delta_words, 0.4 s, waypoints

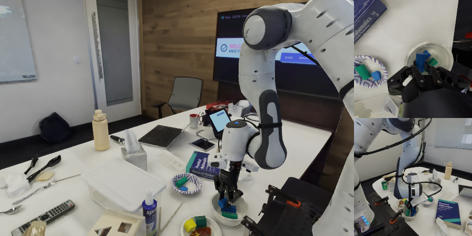R 215 591 640, -1 100 -1, 54 -1 -84, 34. Camera 645, 1 34 94, 100 -3 0

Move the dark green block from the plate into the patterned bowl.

R left 2 down 2 away 2 tipaway 0 open 10
